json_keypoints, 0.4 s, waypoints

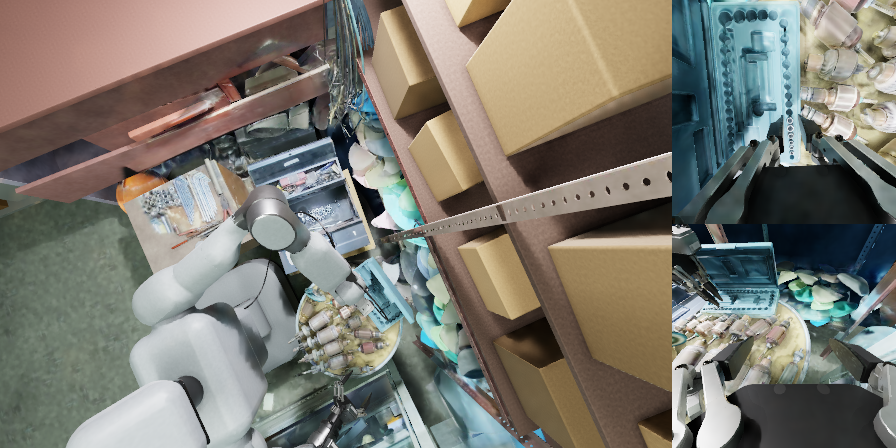R 300 -323 133, 79 22 -58, 25 -97 -3, 100. L 423 -61 62, 6 -24 -97, -98 -22 -1, 20. Camera 427 138 1230, 3 7 -100, 90 -44 0
{"right": {"points": [205.2, -349.7, 202.4, 284.7, -264.8, 135.3, 314.7, -381.4, 131.5]}, "left": {"points": [416.3, -33.0, 178.1, 404.1, -65.8, 61.6, 442.9, -57.1, 61.8]}}

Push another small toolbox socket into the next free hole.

{"left": {"points": [405.9, -31.0, 168.0, 392.8, -63.2, 51.4, 431.8, -54.6, 51.5]}}
